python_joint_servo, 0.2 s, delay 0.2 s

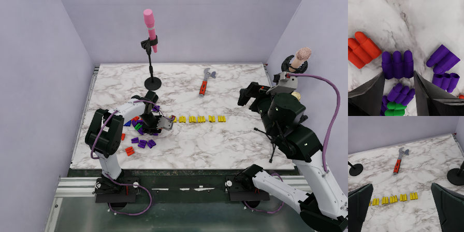R joints 33 45 73 -38 35 17, 242 -251 403, 99 -4 -15, -7 -98 -18, 87. L joints -25 104 66 -50 22 79, 276 148 30, -11 -35 -93, -97 24 2, 40. Camera -174 46 947, 51 -1 -86, -1 -100 0
right.servo_j([0.583, 0.792, 1.267, -0.669, 0.612, 0.303])
right.gripper.move(0.087)
left.servo_j([-0.429, 1.812, 1.158, -0.877, 0.382, 1.377])
left.gripper.move(0.040)

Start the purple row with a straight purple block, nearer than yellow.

left.servo_j([-0.519, 1.761, 1.248, -0.920, 0.280, 0.950])
left.gripper.move(0.024)
